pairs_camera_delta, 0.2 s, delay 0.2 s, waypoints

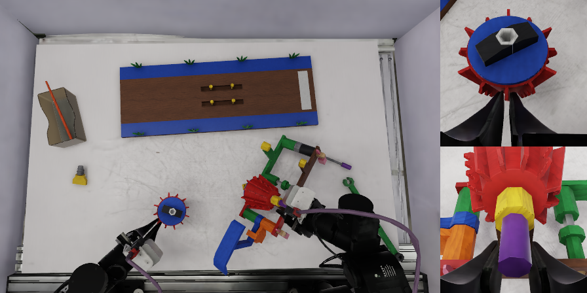R 152 146 671, -70 -27 66, 50 -84 18, 22. L -149 183 655, 64 -57 51, 64 77 5, 3. Camera 841, 1 -13 -99

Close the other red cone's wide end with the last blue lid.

R: position x=-12 y=+14 z=-13 rotation rx=-3.7 ry=+11.7 rz=-8.7 grip=-22 | L: position x=-1 y=+0 z=-1 rotation rx=-0.5 ry=-0.6 rz=+0.3 grip=-3
